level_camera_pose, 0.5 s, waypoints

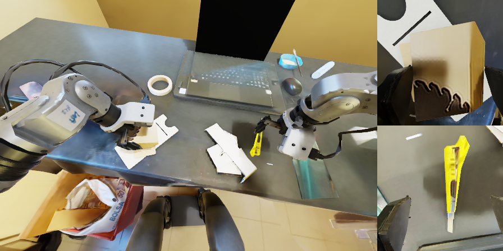R 261 320 128, 0 100 -5, -91 2 41, 79. L -120 326 129, 34 94 -2, 5 -4 -100, 71. Camera 381, 4 89 45, 100 -5 0
R565580282500600495409502541079 L470581282534594498505496400071

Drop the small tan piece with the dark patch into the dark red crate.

R563579283499600498405500531079 L463579282530595500506498400060
